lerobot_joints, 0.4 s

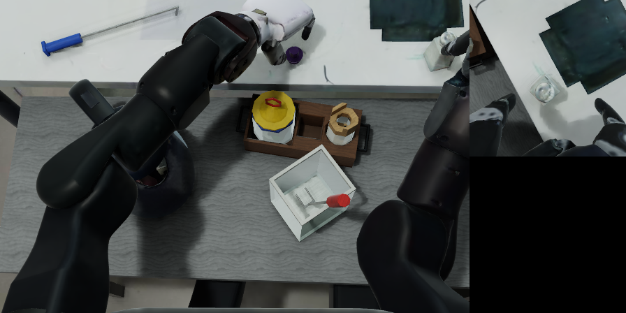R joints -57 5 -44 15 -105 12 56, 593 -245 98, 19 30 -93, 88 -47 3, 79, tips -1 85 171, -5 179 178, -10 98 117, -31 99 119, -48 100 120. L joints -68 11 -54 46 38 -1 -25, 598 -9 33, 0 -1 -100, 75 -66 1, 42, tips -8 108 159, -6 172 167, 8 110 110, 33 113 109, 41 115 111. Camera 148 -3 849, 31 9 -95, 5 -100 -8
{"right_j1.pos": -56.7, "right_j2.pos": 4.6, "right_j3.pos": -43.7, "right_j4.pos": 15.0, "right_j5.pos": -105.4, "right_j6.pos": 11.5, "right_j7.pos": 56.5, "right_grip.pos": 89, "right_thumb_x.pos": -0.9, "right_thumb_y.pos": 84.8, "right_thumb_z.pos": 171.0, "right_index_x.pos": -5.4, "right_index_y.pos": 179.2, "right_index_z.pos": 177.9, "right_middle_x.pos": -9.7, "right_middle_y.pos": 97.9, "right_middle_z.pos": 117.1, "right_ring_x.pos": -30.7, "right_ring_y.pos": 99.1, "right_ring_z.pos": 119.1, "right_little_x.pos": -47.8, "right_little_y.pos": 100.4, "right_little_z.pos": 120.4, "left_j1.pos": -67.8, "left_j2.pos": 11.3, "left_j3.pos": -53.8, "left_j4.pos": 45.9, "left_j5.pos": 37.7, "left_j6.pos": -1.3, "left_j7.pos": -24.9, "left_grip.pos": 47, "left_thumb_x.pos": -7.7, "left_thumb_y.pos": 107.7, "left_thumb_z.pos": 158.8, "left_index_x.pos": -6.4, "left_index_y.pos": 172.5, "left_index_z.pos": 167.4, "left_middle_x.pos": 7.8, "left_middle_y.pos": 109.7, "left_middle_z.pos": 109.9, "left_ring_x.pos": 32.6, "left_ring_y.pos": 112.7, "left_ring_z.pos": 109.3, "left_little_x.pos": 41.3, "left_little_y.pos": 114.6, "left_little_z.pos": 111.1}

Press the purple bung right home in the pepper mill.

{"right_j1.pos": -56.7, "right_j2.pos": 4.6, "right_j3.pos": -43.7, "right_j4.pos": 15.0, "right_j5.pos": -105.4, "right_j6.pos": 11.5, "right_j7.pos": 56.5, "right_grip.pos": 94, "right_thumb_x.pos": -0.9, "right_thumb_y.pos": 85.3, "right_thumb_z.pos": 170.9, "right_index_x.pos": -5.3, "right_index_y.pos": 178.5, "right_index_z.pos": 178.1, "right_middle_x.pos": -9.7, "right_middle_y.pos": 97.9, "right_middle_z.pos": 117.1, "right_ring_x.pos": -30.7, "right_ring_y.pos": 99.1, "right_ring_z.pos": 119.0, "right_little_x.pos": -47.8, "right_little_y.pos": 100.5, "right_little_z.pos": 120.4, "left_j1.pos": -67.8, "left_j2.pos": 11.1, "left_j3.pos": -53.8, "left_j4.pos": 46.0, "left_j5.pos": 37.8, "left_j6.pos": -1.4, "left_j7.pos": -24.7, "left_grip.pos": 49, "left_thumb_x.pos": -7.6, "left_thumb_y.pos": 108.3, "left_thumb_z.pos": 158.6, "left_index_x.pos": -6.4, "left_index_y.pos": 172.4, "left_index_z.pos": 167.4, "left_middle_x.pos": 7.8, "left_middle_y.pos": 109.7, "left_middle_z.pos": 109.8, "left_ring_x.pos": 32.6, "left_ring_y.pos": 112.7, "left_ring_z.pos": 109.3, "left_little_x.pos": 41.3, "left_little_y.pos": 114.6, "left_little_z.pos": 111.1}
